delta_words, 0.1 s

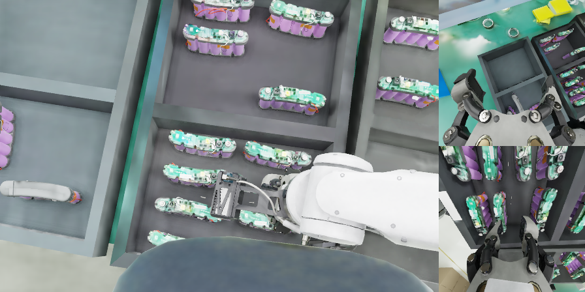R 90 903 66, -23 97 6, 19 -2 98, 37. L -372 683 325, 43 60 67, 85 -3 -53, 121. Camera 1049, 0 98 17, 100 0 0

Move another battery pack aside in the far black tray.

R left 8 down 6 near 30 tipnear 1 tipleft 1 close 1
